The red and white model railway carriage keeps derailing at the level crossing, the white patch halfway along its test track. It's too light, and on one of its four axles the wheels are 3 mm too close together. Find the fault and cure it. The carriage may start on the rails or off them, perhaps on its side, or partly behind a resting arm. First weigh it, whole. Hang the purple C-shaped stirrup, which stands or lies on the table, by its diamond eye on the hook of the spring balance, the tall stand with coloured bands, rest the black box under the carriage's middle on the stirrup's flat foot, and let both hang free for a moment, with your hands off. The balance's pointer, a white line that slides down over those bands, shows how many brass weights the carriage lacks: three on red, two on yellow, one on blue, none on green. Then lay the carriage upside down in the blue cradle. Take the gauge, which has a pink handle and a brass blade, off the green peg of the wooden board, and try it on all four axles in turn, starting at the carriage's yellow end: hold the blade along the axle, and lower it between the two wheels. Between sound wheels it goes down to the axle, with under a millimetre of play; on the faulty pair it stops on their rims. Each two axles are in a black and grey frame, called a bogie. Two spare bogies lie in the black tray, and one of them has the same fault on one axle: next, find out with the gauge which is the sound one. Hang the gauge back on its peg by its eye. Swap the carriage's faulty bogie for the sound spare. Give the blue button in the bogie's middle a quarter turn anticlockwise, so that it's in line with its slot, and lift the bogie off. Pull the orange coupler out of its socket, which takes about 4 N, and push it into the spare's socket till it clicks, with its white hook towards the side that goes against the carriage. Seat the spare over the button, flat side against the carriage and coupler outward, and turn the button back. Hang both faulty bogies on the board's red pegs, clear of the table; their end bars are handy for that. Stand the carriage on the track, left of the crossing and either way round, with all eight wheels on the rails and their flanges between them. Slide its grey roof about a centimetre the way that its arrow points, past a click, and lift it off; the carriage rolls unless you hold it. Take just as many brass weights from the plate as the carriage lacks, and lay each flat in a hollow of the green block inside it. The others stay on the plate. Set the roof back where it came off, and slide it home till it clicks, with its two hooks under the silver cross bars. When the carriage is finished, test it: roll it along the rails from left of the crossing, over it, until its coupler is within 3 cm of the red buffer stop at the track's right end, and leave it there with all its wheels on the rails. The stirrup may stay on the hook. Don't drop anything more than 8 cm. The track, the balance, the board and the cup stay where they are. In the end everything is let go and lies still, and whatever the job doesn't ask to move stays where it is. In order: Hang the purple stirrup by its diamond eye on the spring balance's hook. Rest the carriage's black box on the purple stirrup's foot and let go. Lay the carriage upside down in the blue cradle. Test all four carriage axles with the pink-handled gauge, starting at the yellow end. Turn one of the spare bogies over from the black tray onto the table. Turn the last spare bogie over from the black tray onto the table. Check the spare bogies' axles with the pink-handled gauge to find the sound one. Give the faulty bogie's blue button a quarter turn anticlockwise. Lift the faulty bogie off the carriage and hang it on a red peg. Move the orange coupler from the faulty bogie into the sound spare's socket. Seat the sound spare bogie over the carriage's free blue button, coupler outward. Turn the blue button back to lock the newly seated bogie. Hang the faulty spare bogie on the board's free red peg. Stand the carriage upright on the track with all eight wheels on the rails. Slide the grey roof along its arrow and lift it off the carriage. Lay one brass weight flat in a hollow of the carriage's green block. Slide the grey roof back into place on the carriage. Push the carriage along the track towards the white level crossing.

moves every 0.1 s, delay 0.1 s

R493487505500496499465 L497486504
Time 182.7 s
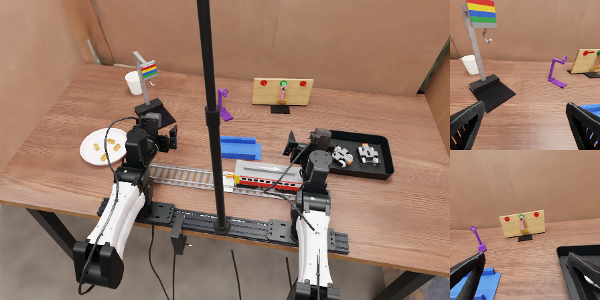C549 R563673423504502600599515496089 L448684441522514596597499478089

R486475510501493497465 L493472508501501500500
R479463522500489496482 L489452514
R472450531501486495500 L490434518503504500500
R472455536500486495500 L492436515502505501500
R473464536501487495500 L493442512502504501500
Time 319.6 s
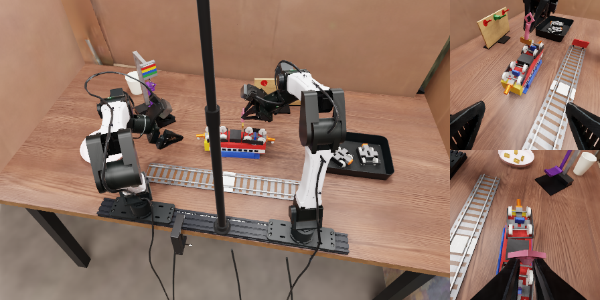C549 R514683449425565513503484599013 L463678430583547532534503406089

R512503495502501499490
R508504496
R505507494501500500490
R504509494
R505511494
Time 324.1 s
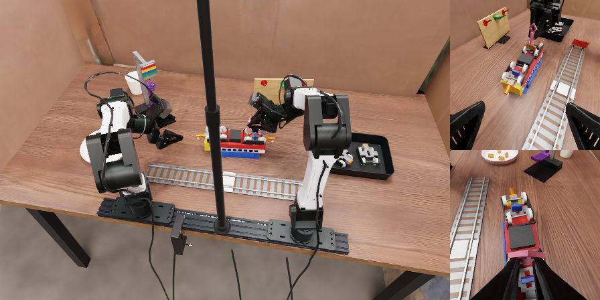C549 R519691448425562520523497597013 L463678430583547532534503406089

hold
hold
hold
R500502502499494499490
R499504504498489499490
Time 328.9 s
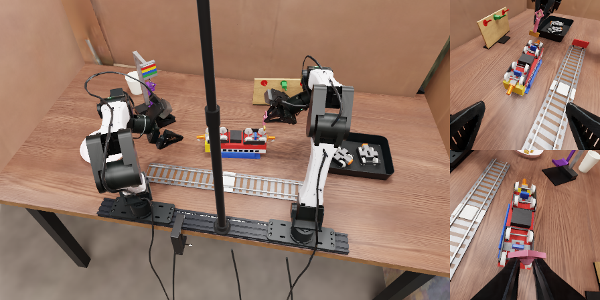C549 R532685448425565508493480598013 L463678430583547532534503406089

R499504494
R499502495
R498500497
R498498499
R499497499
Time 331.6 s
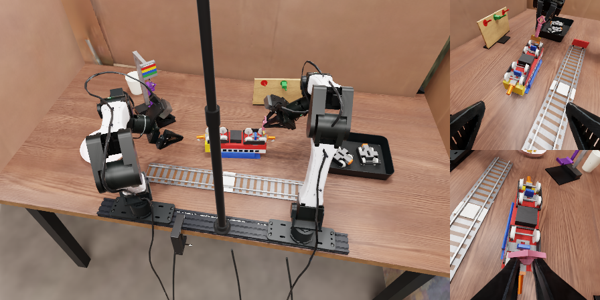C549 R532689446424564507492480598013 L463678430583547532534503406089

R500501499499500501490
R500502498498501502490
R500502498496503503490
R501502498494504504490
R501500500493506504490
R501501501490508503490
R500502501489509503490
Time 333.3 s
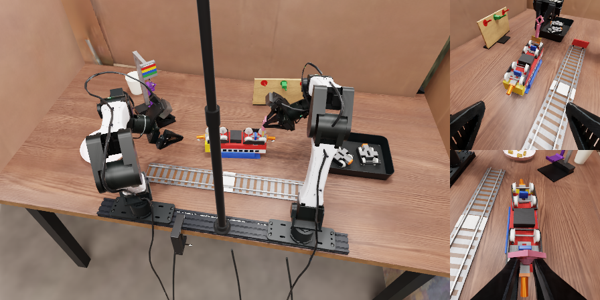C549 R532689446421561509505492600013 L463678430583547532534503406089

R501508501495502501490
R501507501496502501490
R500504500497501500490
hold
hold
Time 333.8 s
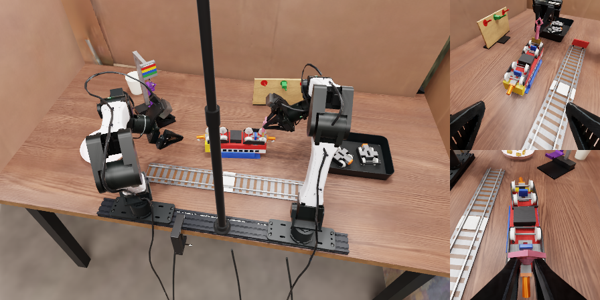C549 R532691447421561507507496600013 L463678430583547532534503406089

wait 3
R498503500499499498490
R496506499498499496490
R497507500497500495490
R496507499496499495490
R498505500497500497490
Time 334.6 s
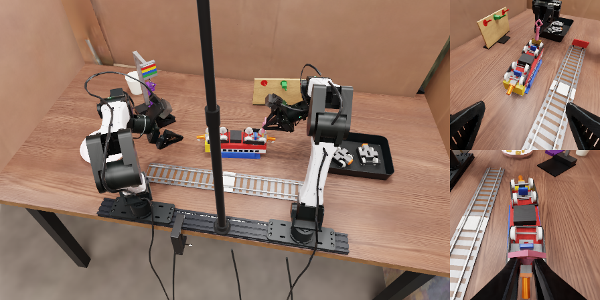C549 R532692446422562506508500600013 L463678430583547532534503406089

R501502502
R503488504504499498490
R503475507508498497490
R504470508509498497490
R505468508509498497490
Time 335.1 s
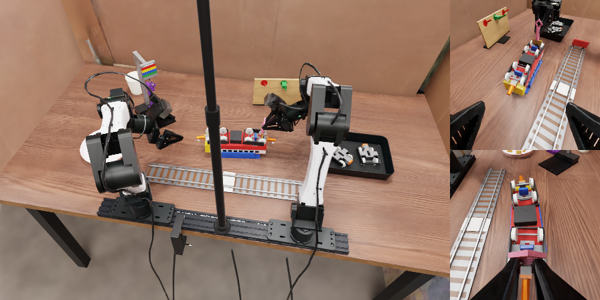C549 R531690447422562505508502600013 L463678430583547532534503406089

R508467504508498497490
R510465502508497496490
R522477498507501495490
R532490493507505494490
R538499487504508494490
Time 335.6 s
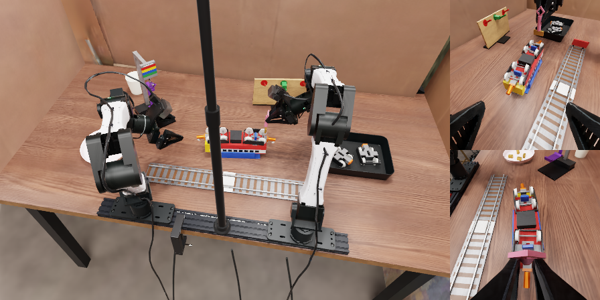C549 R537684446423563507511503599013 L463678430583547532534503406089

R540502483503509494490
R540502484503509494490
R541501484504509494490
R528499488504505494490
R528499488504505494490
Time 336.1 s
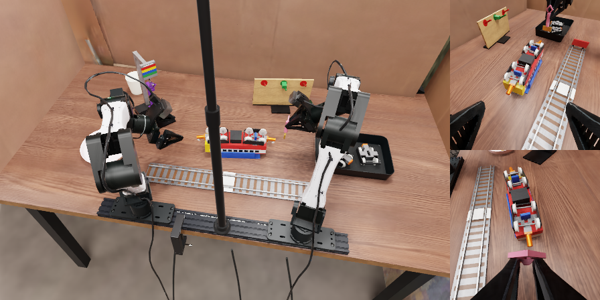C549 R554686442427565519529505596013 L463678430583547532534503406089

R532500487504506494490
R539501485503508493490
R529499488503505493490
R527501488502504494490
R530504486501505495490
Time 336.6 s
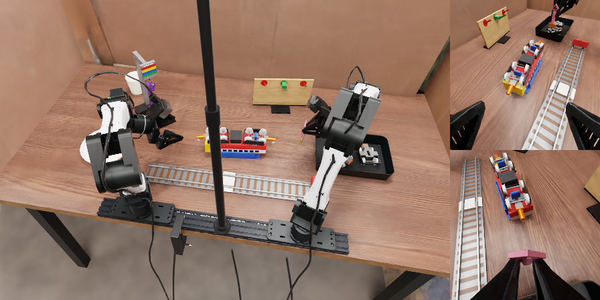C549 R566688439431567527540504592013 L463678430583547532534503406089

R537507484500508495490
R529507486499506496490
R528506488500505495490
R533504489500506494490
R540504489501507494490
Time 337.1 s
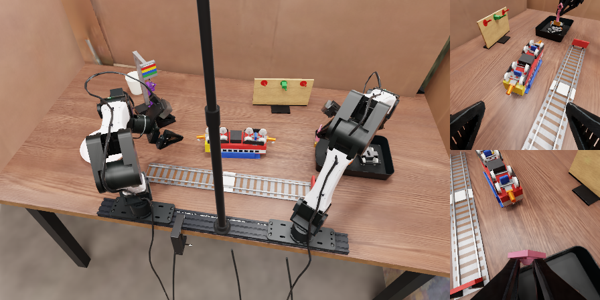C549 R580690435437569536552503585013 L463678430583547532534503406089

R535503491501505494490
R535502492501505493490
R539501492501506492490
R543501490501508492490
R536501492501506493490
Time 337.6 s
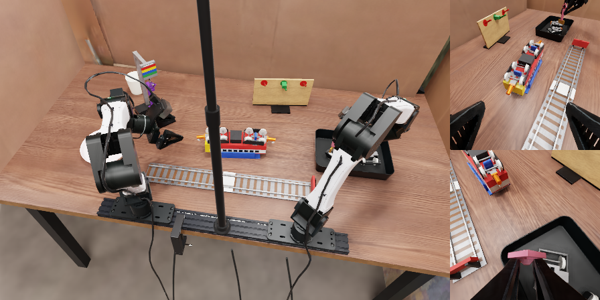C549 R594692431444570544564503577013 L463678430583547532534503406089

R532501493500505494490
R530501494500505494490
R530501494500505494490
R527500493500505494490
R524500495500503494490
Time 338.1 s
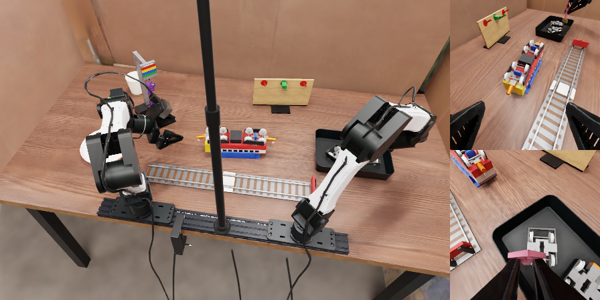C549 R604694428450571548572503570013 L463678430583547532534503406089

R518499497500502495490
R517499498500502495490
R516498498500502495490
R516498498500502495490
R516498498500502495490
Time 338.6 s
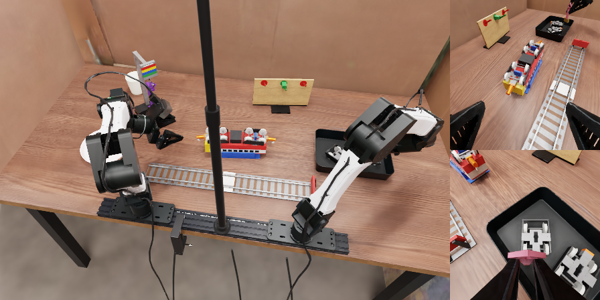C549 R608694426452572551575503567013 L463678430583547532534503406089

R516499498499502495490
R515498498499501495490
R512498499499500496490
R510497500500500496490
R509497501500500495490
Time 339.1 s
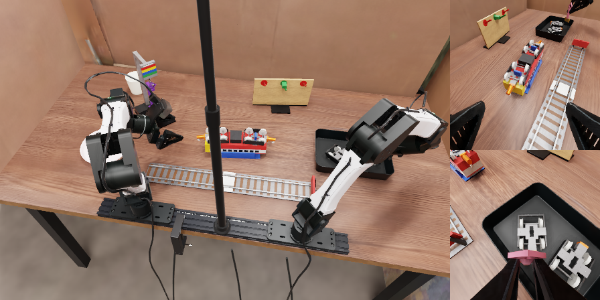C549 R611695426454572551576503565013 L463678430583547532534503406089

R508497501500499495490
R507496500500499496490
R506497500500499496490
R504499500500500497490
R502500499
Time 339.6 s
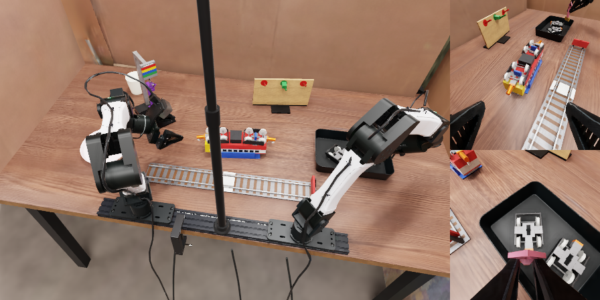C549 R613695426455573551576501565013 L463678430583547532534503406089

hold
hold
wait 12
R490500508504495496490
R482501515506492493490
R478501512505492496490
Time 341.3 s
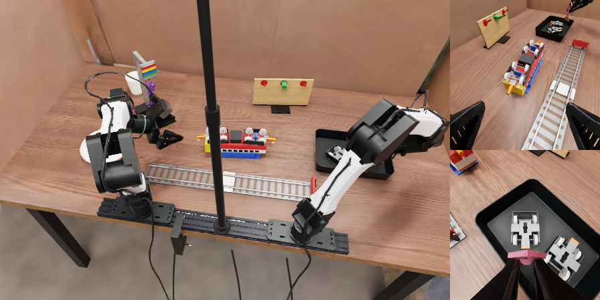C549 R614695427460575553575494566013 L463678430583547532534503406089

R476505514505491497490
R482510514505492497490
R483511514505493497490
R482509513504494498490
R484505508503495500490
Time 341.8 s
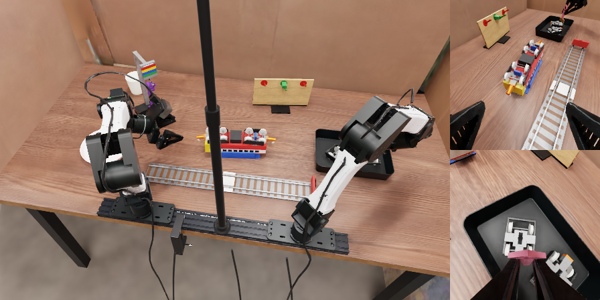C549 R610697432462575554568484571013 L463678430583547532534503406089

R487506505502496501490
R490508503501497502490
R489511502501497502490
R489512502501496502490
R489514502500496503490
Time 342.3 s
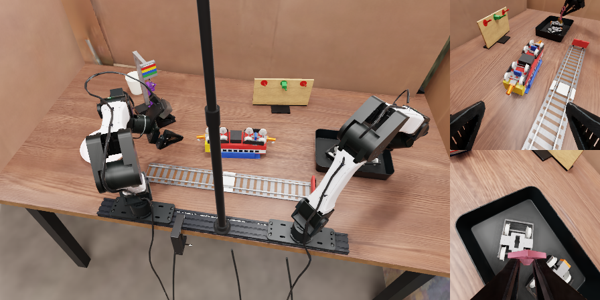C549 R609699434463575555566480572013 L463678430583547532534503406089

R489512502500496503490
R489511501500497503490
R488512500499497504490
R488511500499497504490
R489510501499498504490
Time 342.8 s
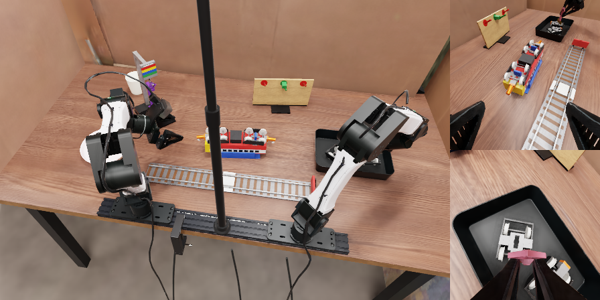C549 R609699434463575555565478573013 L463678430583547532534503406089

R489510501499498504490
R491508501499498504490
R495506500500499503490
R497504500
R498502500
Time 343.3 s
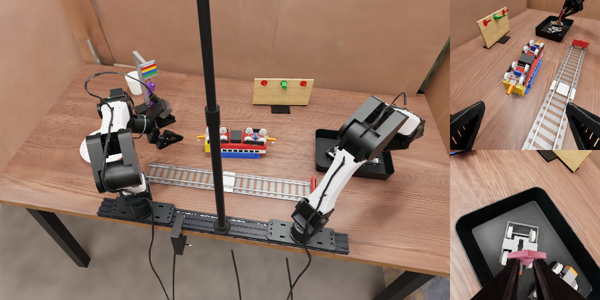C549 R607701435460574554564480574013 L463678430583547532534503406089

hold
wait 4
R499503499
R499506499
R498508498
R499506499
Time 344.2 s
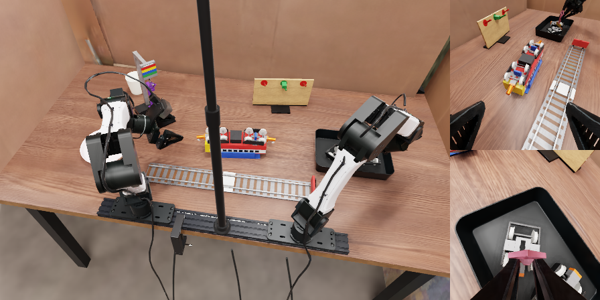C549 R606703434460574554564480574013 L463678430583547532534503406089

R499506499
R499507499500501500490
R499506499
R499503499
R500502498
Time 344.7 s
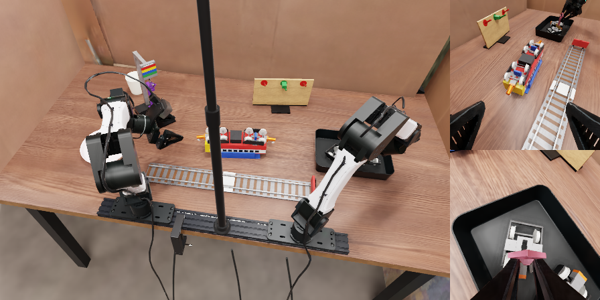C549 R606705434460573555564480574013 L463678430583547532534503406089

R500502498
R500502498
R500502498
R501502498
R501502498
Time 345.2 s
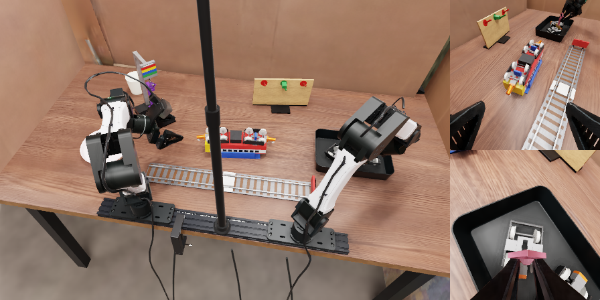C549 R605705434459572556565480574013 L463678430583547532534503406089

R501502498
R501502498
R501502498
R501502498
R501502498
R501502498
R501502498
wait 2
R500502498498501500490
R499503498498501501490
R498503497497503503490
R498503498496505505490
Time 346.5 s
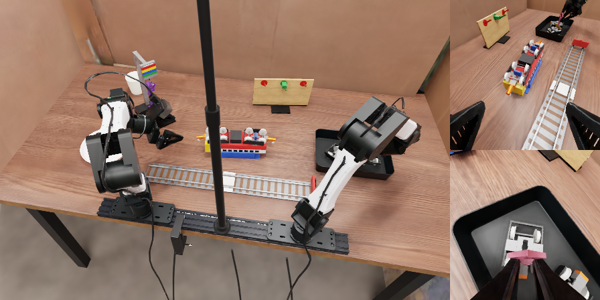C549 R605705434459572556566481573013 L463678430583547532534503406089

R498503498495507506490
R499503498495508506490
R500503498494509507490
R500504499494509507490
R500505499495508506490
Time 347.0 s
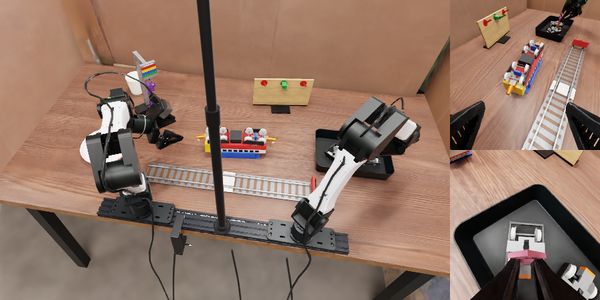C549 R605705435459572556573489567013 L463678430583547532534503406089

R501507499495508506490
R501509499496506504490
R501510498496504503490
R501510497496502501490
R502510497496501500490
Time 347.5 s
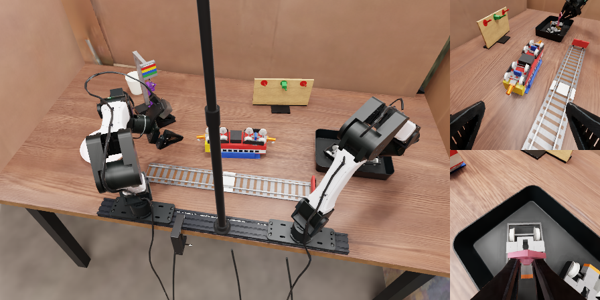C549 R605705436459571558578494562013 L463678430583547532534503406089

R501510496496500500490
R501510496496500500490
R502510496497500499490
R501510496497500499490
R501510496496500499490
R502510496496499499490
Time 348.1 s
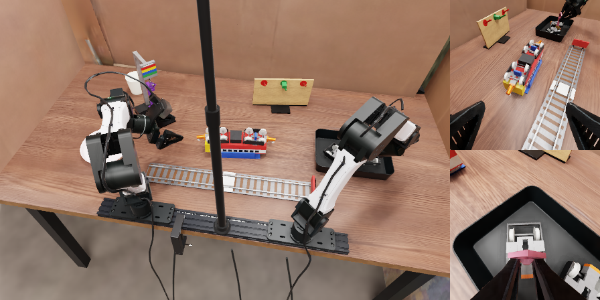C549 R605705436459570558579495561013 L463678430583547532534503406089

R502510496496499499490
R502510496496499499490
R503494502499499498490
R503477508501498497490
R502475508500497498490
R502473510500497498490
R502474512501497498490
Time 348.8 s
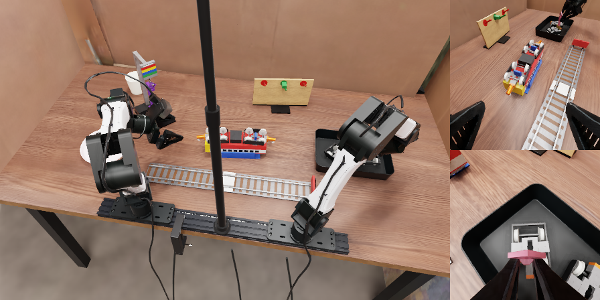C549 R604704435458573553578499562013 L463678430583547532534503406089

R502476512501498499490
R503480512503498499490
R504483512505499499490
R504485511506500499490
R504485511506500499490
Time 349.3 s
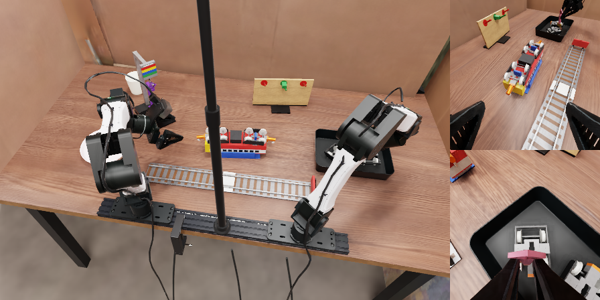C549 R604701435457576549577502564013 L463678430583547532534503406089

R503485511506500500490
R502485510506499500490
R503486511506499500490
R501489508505500501490
R499493505503500501490
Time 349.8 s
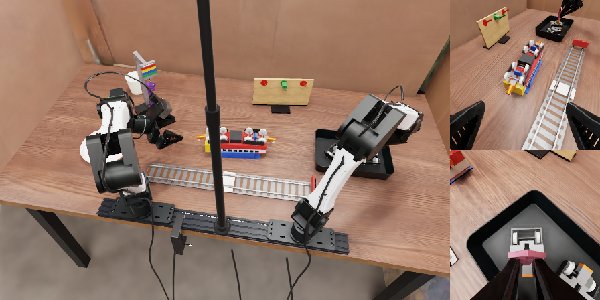C549 R605699437458575551577499564013 L463678430583547532534503406089

R499497502
R499498501
hold
hold
hold
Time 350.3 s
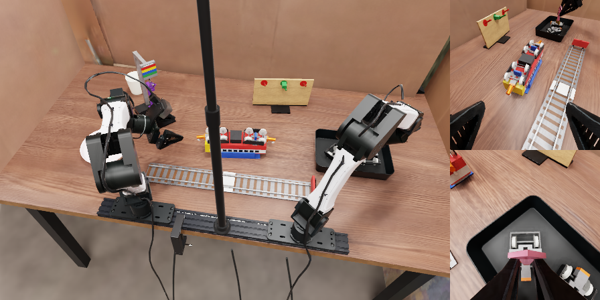C549 R604697438457574552577499564013 L463678430583547532534503406089

R502503496504498499490
R502506492507496499490
R502507490508496499490
R502511489510493497490
R503513489513490495490
R501512491511490495490
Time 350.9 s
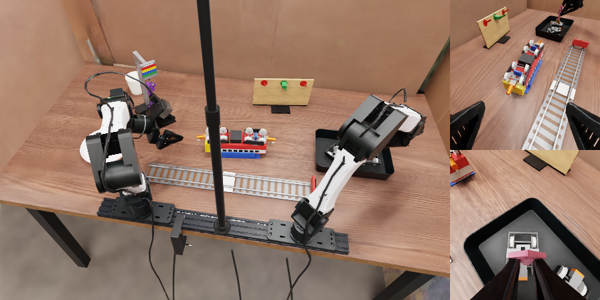C549 R606697437457569558573489568013 L463678430583547532534503406089

R499515493508492496490
R498518494506493498490
R497520493504494499490
R497519492503496500490
R498515492
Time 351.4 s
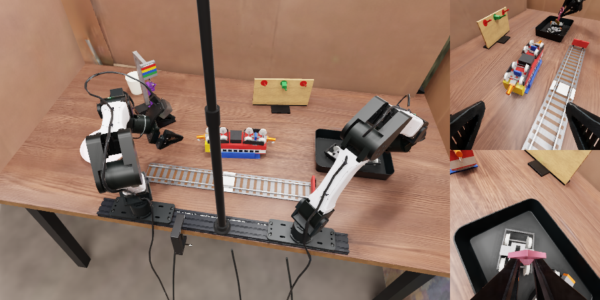C549 R606699436455566560565479573013 L463678430583547532534503406089

R497512493
R497512493
R497512493
R497512493
R498510494
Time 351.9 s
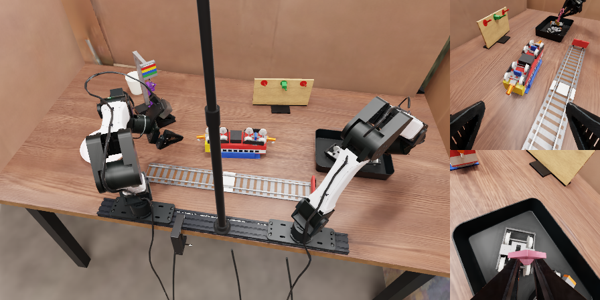C549 R606701435454565561565478573013 L463678430583547532534503406089

R499506496
R499503498
hold
hold
hold
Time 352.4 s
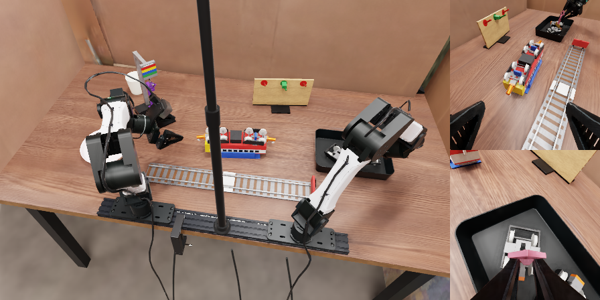C549 R606702435454565560565479573013 L463678430583547532534503406089

hold
R501503500
R501506499499501500490
R501507498
R500508498499502501490
R500508498
R499506498
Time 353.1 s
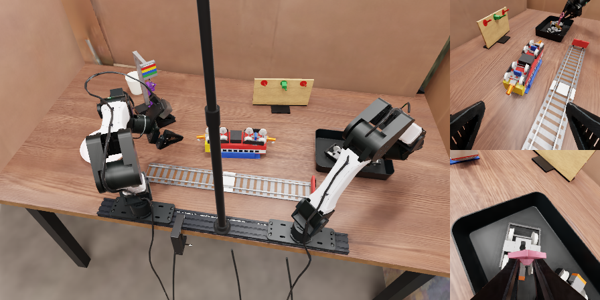C549 R606704435454564562565477572013 L463678430583547532534503406089

R499505497
R500505497497501500490
R500505497497501500490
R501505497496501500490
R501505497496501500490
